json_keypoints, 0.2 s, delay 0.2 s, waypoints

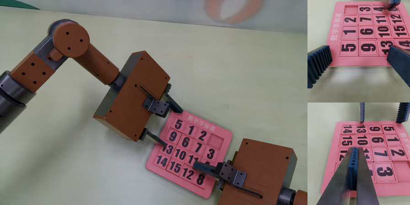R 299 -66 35, 37 68 -64, 88 -47 1, 0. L 396 -1 26, -32 -63 -71, -89 45 0, 79. Camera 242 41 556, 37 -2 -93, -1 -100 1
{"right": {"points": [255.1, -147.8, 111.5, 290.3, -61.7, 35.0, 307.9, -71.1, 35.1]}, "left": {"points": [434.4, 74.2, 111.6, 352.1, 21.7, 26.0, 440.6, -23.4, 26.1]}}

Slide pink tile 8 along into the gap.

{"right": {"points": [232.8, -146.9, 102.9, 268.1, -61.1, 26.1, 285.8, -70.5, 26.3]}, "left": {"points": [433.6, 73.7, 112.7, 352.0, 21.5, 26.2, 440.6, -22.8, 26.2]}}
